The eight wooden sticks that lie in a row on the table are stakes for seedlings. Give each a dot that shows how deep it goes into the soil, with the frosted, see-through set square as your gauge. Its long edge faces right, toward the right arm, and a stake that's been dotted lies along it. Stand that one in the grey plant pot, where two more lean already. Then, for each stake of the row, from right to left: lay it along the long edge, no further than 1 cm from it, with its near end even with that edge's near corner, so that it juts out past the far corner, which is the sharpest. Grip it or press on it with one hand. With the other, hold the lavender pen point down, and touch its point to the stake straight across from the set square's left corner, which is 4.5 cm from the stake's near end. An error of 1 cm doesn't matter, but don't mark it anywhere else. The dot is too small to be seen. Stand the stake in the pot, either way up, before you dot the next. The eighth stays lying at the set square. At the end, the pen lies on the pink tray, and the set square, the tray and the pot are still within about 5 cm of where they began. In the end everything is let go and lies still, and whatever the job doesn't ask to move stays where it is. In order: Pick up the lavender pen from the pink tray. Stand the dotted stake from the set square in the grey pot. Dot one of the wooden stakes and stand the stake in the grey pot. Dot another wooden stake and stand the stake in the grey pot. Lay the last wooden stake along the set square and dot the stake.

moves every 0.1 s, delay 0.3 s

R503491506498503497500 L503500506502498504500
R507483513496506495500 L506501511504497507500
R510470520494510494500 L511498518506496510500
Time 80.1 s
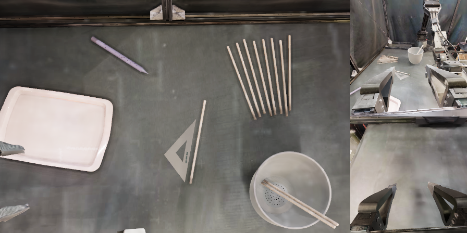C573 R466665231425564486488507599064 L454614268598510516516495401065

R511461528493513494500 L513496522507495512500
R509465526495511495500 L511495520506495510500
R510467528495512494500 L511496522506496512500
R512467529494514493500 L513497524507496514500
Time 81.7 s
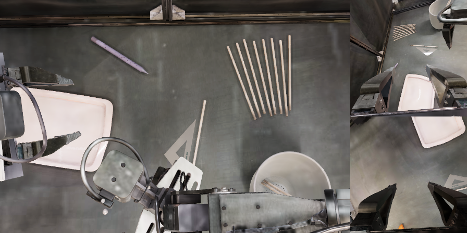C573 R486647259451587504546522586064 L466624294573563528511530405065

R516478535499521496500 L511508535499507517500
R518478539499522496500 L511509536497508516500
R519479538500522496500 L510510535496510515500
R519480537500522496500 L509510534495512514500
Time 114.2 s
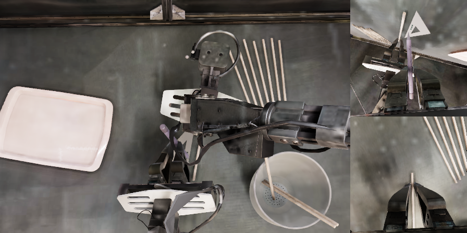C573 R515676309507593535598500482003 L500656288515549586405531498009

R499498500
R499498501
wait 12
R499502500
R497504501
R497505501
R499507500 L502502500
R500509500 L504504500
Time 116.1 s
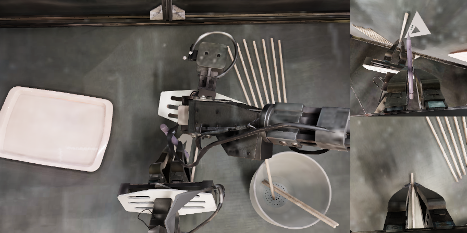C573 R514675309506593536598500482003 L500656288514549586405531498009

R500509500 L505503501
R501509499 L504504500
R501508499 L504505501
R502508499 L503503500
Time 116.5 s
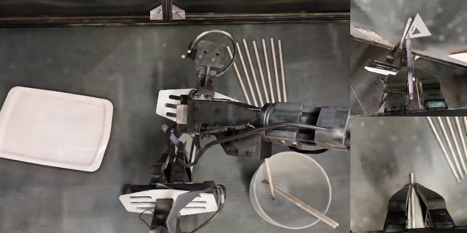C573 R513674309505593536598502482003 L501657288514549586405531498009

R502508499 L502501499
R501506499
R501504499
R501503499
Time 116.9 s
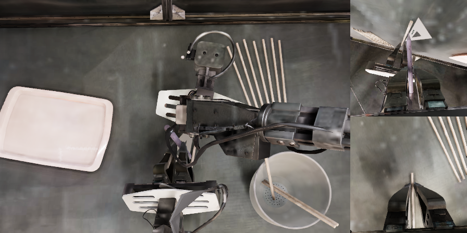C573 R513675309506593536598501482003 L502659288514550586405530498009

hold
hold
hold
L501500500500498499492
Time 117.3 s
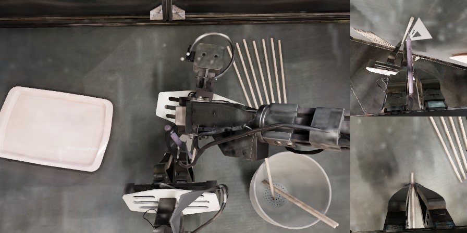C573 R513677309506593536598501482003 L502658288514549586405530498009

L501500500500498498492
L499502501
L498505500
L498504500
